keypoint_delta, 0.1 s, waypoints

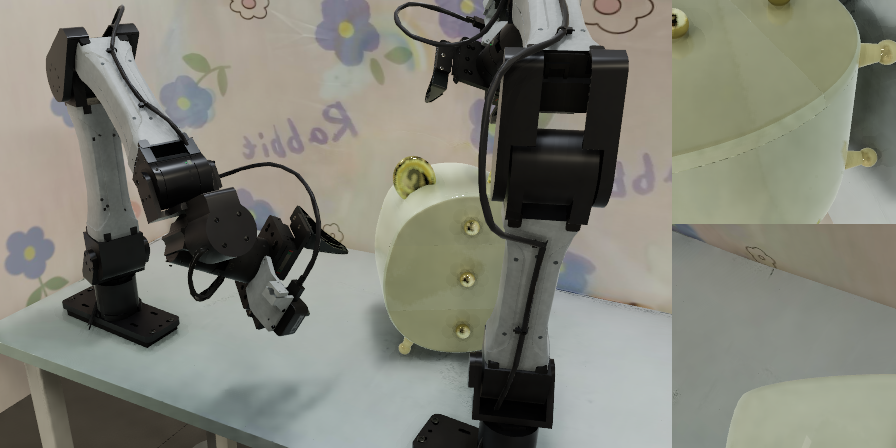R 175 201 902, -30 65 69, 94 33 10, 97. L -22 388 741, 82 45 35, -48 87 0, 98. Camera 549, 0 39 92, 100 0 0

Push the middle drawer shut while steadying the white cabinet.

done
